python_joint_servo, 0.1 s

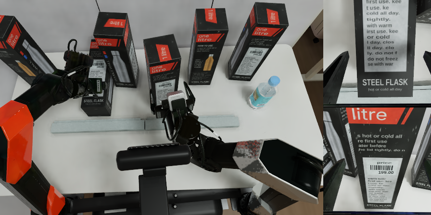R joints 64 98 -44 -57 -51 -4, 308 -48 225, 98 20 -5, 20 -98 1, 94. L joints -23 104 -84 35 11 -16, 387 218 121, 52 -1 -86, -2 -100 0, 94. Camera -2 -32 790, 41 1 -91, -2 -100 -2
right.servo_j([1.109, 1.714, -0.764, -1.002, -0.884, -0.064])
right.gripper.move(0.094)
left.servo_j([-0.397, 1.821, -1.472, 0.613, 0.192, -0.279])
left.gripper.move(0.094)

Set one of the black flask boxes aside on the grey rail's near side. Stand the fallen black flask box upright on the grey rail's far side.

left.servo_j([-0.392, 1.843, -1.480, 0.614, 0.184, -0.279])
